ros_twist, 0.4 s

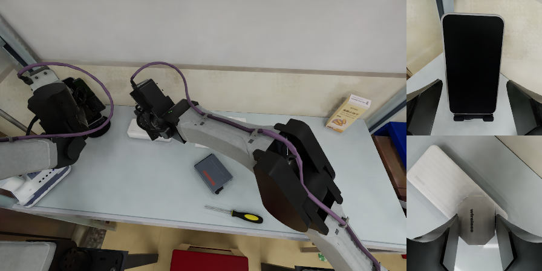R 396 184 47, 56 47 -68, 65 -76 1, 47. L 401 420 130, 77 60 -24, 63 -77 10, 87. Camera 54 2 560, 52 6 -85, 7 -100 -3

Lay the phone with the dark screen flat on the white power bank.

right_twist: {linear: {x: -0.092, y: -0.002, z: 0.043}, angular: {x: 0.00, y: 0.01, z: -0.01}}
right_gripper: {position: 0.003}
left_twist: {linear: {x: 0.000, y: 0.000, z: 0.000}, angular: {x: 0.00, y: 0.00, z: 0.00}}
left_gripper: {position: 0.087}
